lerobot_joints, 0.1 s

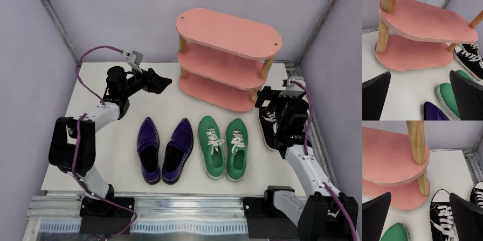R joints -3 59 32 19 0 4, 368 -311 238, 99 -2 -11, -3 -100 -8, 89. L joints -11 98 58 34 36 -20, 453 105 230, 67 -74 -7, -65 -63 43, 89. Camera -165 7 947, 51 2 -86, 1 -100 -2
{"right_j1.pos": -2.6, "right_j2.pos": 58.8, "right_j3.pos": 32.1, "right_j4.pos": 18.8, "right_j5.pos": -0.4, "right_j6.pos": 4.3, "right_grip.pos": 100, "left_j1.pos": -11.1, "left_j2.pos": 98.1, "left_j3.pos": 58.1, "left_j4.pos": 33.6, "left_j5.pos": 36.3, "left_j6.pos": -20.3, "left_grip.pos": 100}

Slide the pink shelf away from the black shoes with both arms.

{"right_j1.pos": -4.1, "right_j2.pos": 65.2, "right_j3.pos": 29.9, "right_j4.pos": 37.9, "right_j5.pos": -4.7, "right_j6.pos": 1.5, "right_grip.pos": 100, "left_j1.pos": -11.1, "left_j2.pos": 105.2, "left_j3.pos": 66.5, "left_j4.pos": 38.9, "left_j5.pos": 38.7, "left_j6.pos": -14.4, "left_grip.pos": 100}
